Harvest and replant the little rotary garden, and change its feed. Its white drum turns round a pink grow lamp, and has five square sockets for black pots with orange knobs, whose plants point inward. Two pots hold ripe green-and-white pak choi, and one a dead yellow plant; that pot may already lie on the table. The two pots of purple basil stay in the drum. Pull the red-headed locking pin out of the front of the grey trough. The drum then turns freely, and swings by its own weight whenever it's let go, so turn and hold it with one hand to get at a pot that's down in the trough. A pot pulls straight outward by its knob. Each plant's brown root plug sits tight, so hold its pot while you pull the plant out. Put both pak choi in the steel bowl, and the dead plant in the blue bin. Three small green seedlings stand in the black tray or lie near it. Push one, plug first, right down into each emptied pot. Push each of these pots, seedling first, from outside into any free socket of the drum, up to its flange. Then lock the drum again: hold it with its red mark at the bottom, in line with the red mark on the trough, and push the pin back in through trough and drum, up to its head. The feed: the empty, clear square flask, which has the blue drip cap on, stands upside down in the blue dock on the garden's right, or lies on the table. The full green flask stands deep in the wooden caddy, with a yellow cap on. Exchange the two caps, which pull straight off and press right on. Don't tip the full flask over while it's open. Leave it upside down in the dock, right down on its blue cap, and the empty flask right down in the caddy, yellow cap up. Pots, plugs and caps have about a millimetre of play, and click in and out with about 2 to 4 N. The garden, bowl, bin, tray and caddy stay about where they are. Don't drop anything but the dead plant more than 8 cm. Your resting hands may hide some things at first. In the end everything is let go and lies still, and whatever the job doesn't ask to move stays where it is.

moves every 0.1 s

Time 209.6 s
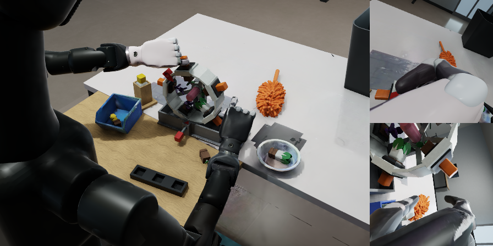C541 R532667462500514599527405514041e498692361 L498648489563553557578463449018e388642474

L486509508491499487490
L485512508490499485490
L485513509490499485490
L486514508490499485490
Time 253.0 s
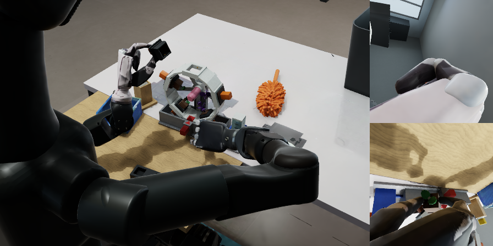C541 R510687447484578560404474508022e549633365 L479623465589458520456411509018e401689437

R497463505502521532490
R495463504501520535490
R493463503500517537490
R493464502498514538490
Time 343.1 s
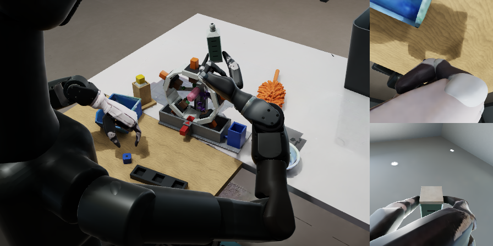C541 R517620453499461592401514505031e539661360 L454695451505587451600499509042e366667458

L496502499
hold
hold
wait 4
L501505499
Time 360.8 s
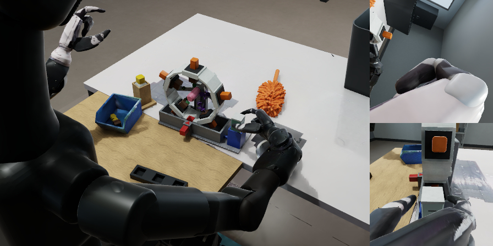C541 R537683464418526550551497586049e527668372 L447609479598483504483408534043e358670452

hold
R505498497
R509497494
R518494489
R526491485
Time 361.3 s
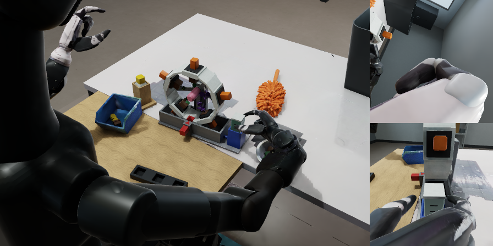C541 R541682461417525550551498586049e529668371 L447609479598483504483408534043e358670452

R525490486502502494500
R521490488503504490500
R514488486508506482500
R511489483511508476500
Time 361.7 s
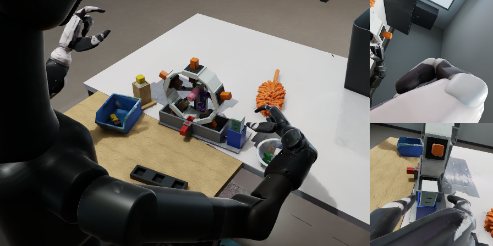C541 R548675458426535557554479582049e531669364 L447609479598483504483408534043e358670452

R501485475515509473500
R494481469518510472500
R484478462519509476500
R480479457518508480500
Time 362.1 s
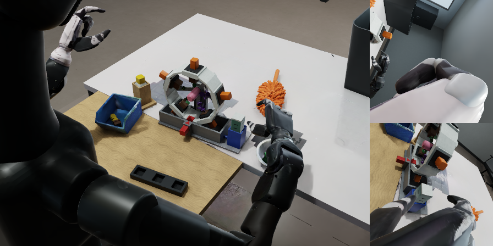C541 R545663447450540577548439563049e526680349 L447609479598483504483408534043e358670452

R481484462514506486500e483520457
R484489468510504491500e487513465
R491495478505503494500
R494497486503502497500
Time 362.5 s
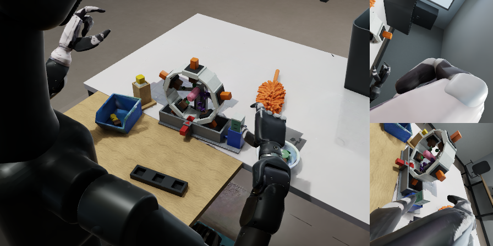C541 R539657437458534584543425551049e521685338 L447609479598483504483408534043e358670452

R499500493
R501501497
R502501499
hold
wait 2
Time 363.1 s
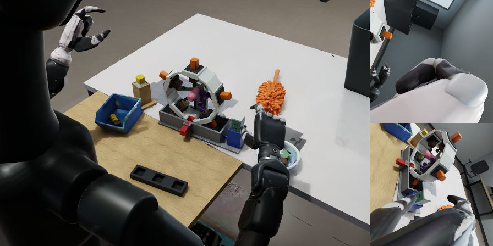C541 R539657436459533585543425550049e520686336 L447609479598483504483408534043e358670452

hold
hold
hold
hold
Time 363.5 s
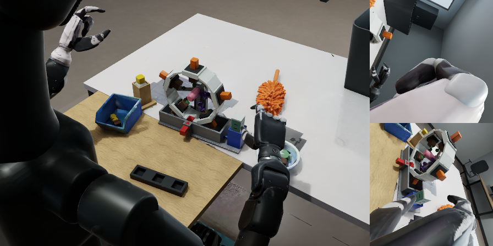C541 R539657436459533585543425550049e520686336 L447609479598483504483408534043e358670452

hold
hold
hold
hold
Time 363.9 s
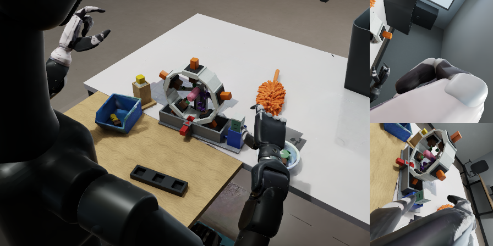C541 R539657436459533585543425550049e520686336 L447609479598483504483408534043e358670452

hold
hold
hold
hold
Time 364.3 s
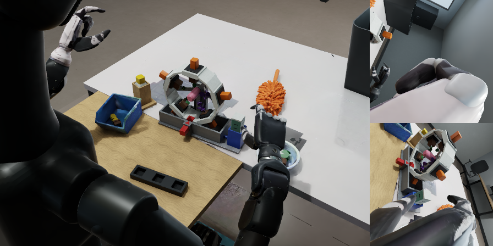C541 R539657436459533585543425550049e520686336 L447609479598483504483408534043e358670452

done
